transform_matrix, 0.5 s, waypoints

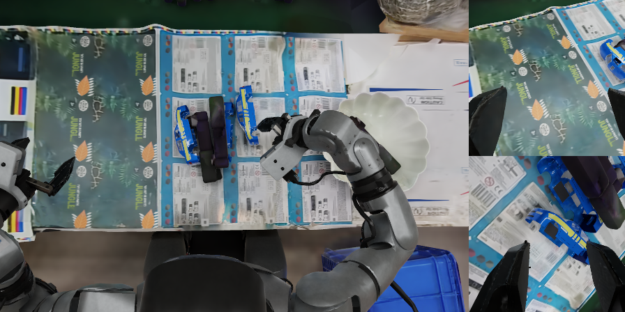R 276 -103 108, 12 46 -88, 58 69 44, 45. L 228 279 198, 73 -33 -60, -37 -93 6, 80. Camera 143 3 872, 12 -5 -99, 0 -100 5
right matrix: -0.805 0.581 0.123 0.276 0.566 0.687 0.457 -0.103 0.181 0.437 -0.881 0.108; gripper: 0.045
left matrix: 0.580 -0.369 0.726 0.228 -0.178 -0.928 -0.329 0.279 0.795 0.062 -0.604 0.198; gripper: 0.080

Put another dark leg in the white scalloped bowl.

right matrix: -0.990 -0.059 0.127 0.246 -0.011 0.937 0.349 -0.027 -0.139 0.344 -0.929 0.108; gripper: 0.046
left matrix: 0.580 -0.369 0.726 0.228 -0.178 -0.927 -0.329 0.279 0.795 0.061 -0.604 0.198
